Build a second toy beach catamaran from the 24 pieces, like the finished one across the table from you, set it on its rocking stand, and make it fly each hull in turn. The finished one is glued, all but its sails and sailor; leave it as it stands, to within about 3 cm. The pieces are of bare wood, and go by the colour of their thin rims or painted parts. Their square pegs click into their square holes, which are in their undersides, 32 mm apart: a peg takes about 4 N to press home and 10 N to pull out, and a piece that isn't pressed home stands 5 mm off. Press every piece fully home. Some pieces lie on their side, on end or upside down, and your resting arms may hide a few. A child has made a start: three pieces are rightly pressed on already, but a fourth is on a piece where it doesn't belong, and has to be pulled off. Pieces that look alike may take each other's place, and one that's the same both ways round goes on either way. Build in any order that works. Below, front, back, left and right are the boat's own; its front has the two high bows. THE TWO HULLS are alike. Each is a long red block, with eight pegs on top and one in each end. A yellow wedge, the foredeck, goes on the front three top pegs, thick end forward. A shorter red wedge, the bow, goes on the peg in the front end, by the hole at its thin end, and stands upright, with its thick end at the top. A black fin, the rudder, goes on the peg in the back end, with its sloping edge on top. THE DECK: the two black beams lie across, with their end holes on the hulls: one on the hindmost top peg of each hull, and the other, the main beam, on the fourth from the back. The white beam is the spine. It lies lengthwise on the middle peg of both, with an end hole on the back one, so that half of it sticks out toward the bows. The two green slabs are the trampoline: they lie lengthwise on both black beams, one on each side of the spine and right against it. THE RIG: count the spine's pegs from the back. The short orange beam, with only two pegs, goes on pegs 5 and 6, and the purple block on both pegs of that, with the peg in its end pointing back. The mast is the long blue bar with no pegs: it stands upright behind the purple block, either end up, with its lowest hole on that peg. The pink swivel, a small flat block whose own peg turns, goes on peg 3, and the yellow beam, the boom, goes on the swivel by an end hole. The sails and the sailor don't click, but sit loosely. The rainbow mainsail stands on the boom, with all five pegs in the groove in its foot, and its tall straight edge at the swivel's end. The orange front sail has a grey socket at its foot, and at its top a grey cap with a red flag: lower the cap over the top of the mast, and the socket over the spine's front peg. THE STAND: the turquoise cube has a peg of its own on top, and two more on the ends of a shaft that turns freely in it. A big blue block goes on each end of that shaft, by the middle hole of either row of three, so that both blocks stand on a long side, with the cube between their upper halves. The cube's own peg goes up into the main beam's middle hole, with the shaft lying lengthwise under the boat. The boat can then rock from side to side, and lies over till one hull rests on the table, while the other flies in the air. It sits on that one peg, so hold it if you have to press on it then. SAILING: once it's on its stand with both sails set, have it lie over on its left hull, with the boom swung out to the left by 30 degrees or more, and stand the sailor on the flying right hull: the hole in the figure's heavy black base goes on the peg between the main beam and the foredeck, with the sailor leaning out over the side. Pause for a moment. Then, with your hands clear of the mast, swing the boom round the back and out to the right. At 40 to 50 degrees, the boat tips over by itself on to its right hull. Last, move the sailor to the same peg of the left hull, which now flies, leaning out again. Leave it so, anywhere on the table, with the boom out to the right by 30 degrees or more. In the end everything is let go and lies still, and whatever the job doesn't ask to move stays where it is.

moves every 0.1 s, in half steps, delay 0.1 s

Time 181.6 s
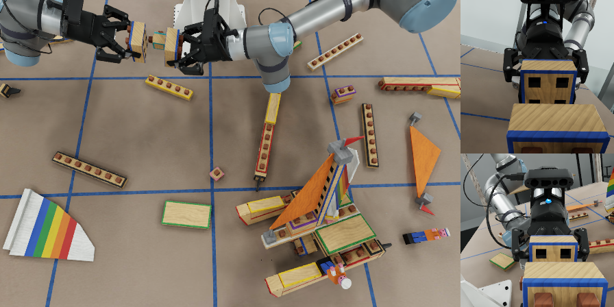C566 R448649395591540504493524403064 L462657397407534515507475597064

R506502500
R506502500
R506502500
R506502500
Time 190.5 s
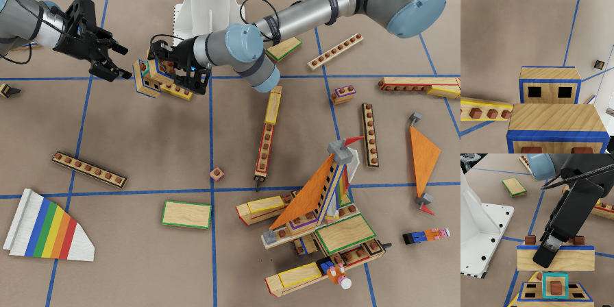C566 R439658385567573516525499403082 L454664395427560533433427484064

R542522510502502502466
R555530513
R559542513502502500480
R559550513502502500495
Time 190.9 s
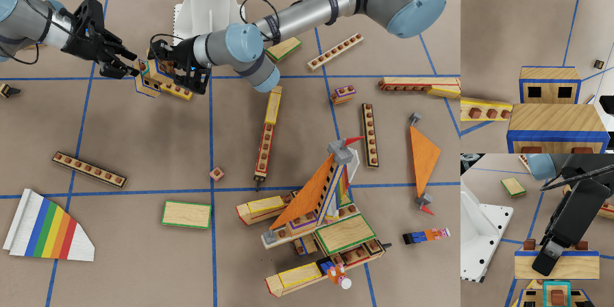C566 R444661386566573516524499403048 L454664395427560533433427484064

R550546510
R540538510
R526526507
R516516505
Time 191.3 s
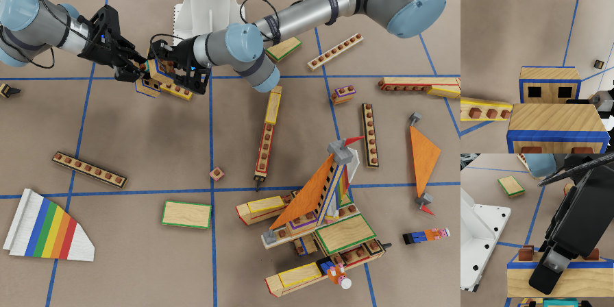C566 R450666387566573516524500403048 L454664395427559533433427484064

R508508502
R504504500
hold
hold
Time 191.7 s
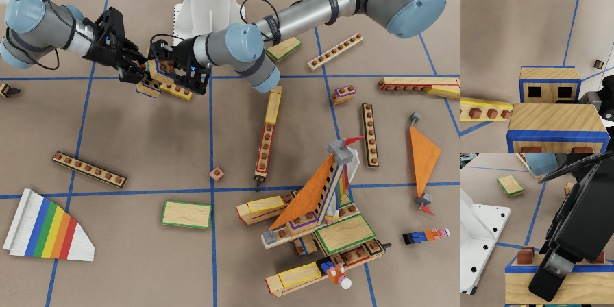C566 R451667388567573516524500403048 L454664395427560533433427484064

hold
hold
R500500500498500500460
R500500500498500500460
R500500500498500500460
